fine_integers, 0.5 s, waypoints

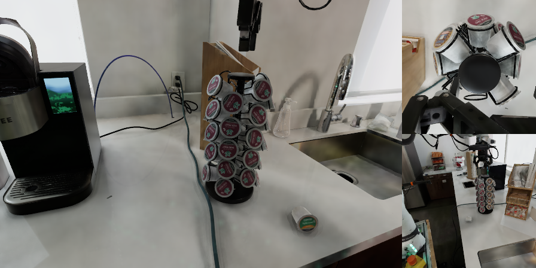R 614 106 391, -2 0 -100, -57 82 2, 87. Camera 260 482 414, 74 -53 -41, -57 -82 3
61414,10571,39096,9234,-29809,-163,8739

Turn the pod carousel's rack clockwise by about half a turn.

63651,10727,39190,9838,-29795,35,8739
